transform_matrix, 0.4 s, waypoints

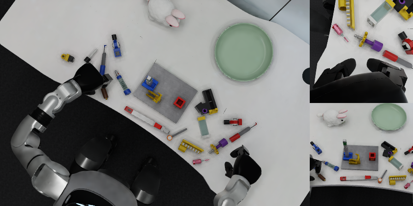R 288 -282 69, 1 34 -94, 100 -2 0, 20, tips -10 62 133, -10 90 131, -47 33 64. L 277 214 38, -10 -15 -98, 86 -52 -1, 24, tips 5 66 124, 7 97 131, 44 39 55. Camera 242 -26 1392, 6 4 -100, 50 -87 0
right matrix: 0.016 1.000 0.011 0.288 0.940 -0.019 0.339 -0.282 0.339 0.005 -0.941 0.069; gripper: 0.020; thumb: -0.010 0.062 0.133; index: -0.010 0.090 0.131; middle: -0.047 0.033 0.064
left matrix: 0.508 0.856 -0.095 0.277 0.843 -0.516 -0.148 0.214 -0.176 -0.005 -0.984 0.038; gripper: 0.024; thumb: 0.005 0.066 0.124; index: 0.007 0.097 0.131; middle: 0.044 0.039 0.055

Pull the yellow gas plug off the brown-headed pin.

right matrix: 0.016 1.000 0.011 0.288 0.941 -0.019 0.339 -0.282 0.339 0.005 -0.941 0.069; gripper: 0.018; thumb: -0.010 0.061 0.133
left matrix: 0.652 0.749 -0.116 0.275 0.738 -0.663 -0.130 0.189 -0.175 -0.001 -0.985 0.034; gripper: 0.023; index: 0.007 0.096 0.130
